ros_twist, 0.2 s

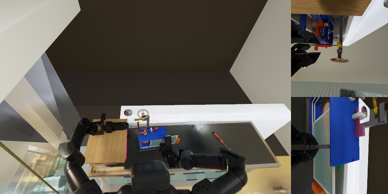R 418 -148 86, 70 9 -71, 12 -99 0, 10. L 520 130 210, 10 -99 -5, 3 -5 100, 23. Camera -85 24 1179, 68 -4 -73, -3 -100 2

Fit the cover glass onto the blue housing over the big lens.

right_twist: {linear: {x: -0.002, y: 0.026, z: 0.000}, angular: {x: 0.00, y: 0.00, z: 0.00}}
right_gripper: {position: 0.000}
left_twist: {linear: {x: 0.000, y: 0.000, z: 0.000}, angular: {x: 0.00, y: 0.00, z: 0.00}}
left_gripper: {position: 0.023}
